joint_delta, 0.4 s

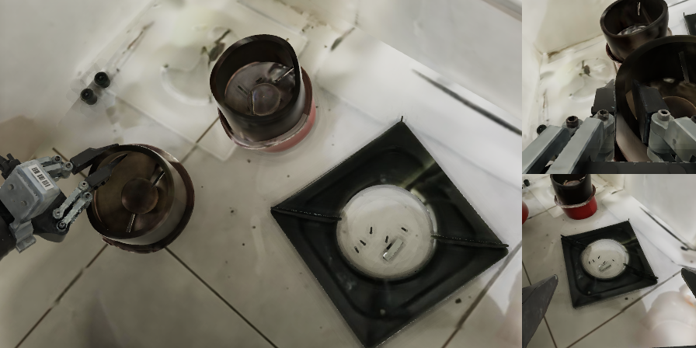R joints -126 54 45 123 20 -8 -21, 246 -244 255, 65 41 -64, 54 -84 0, 101. L joints 93 -53 -13 -100 -4 -3 5, 360 166 169, 76 -44 -48, -60 -76 -24, 14. Camera 182 -157 861, 25 21 -94, 22 -96 -16

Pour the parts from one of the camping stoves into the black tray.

L486474474551416509534486
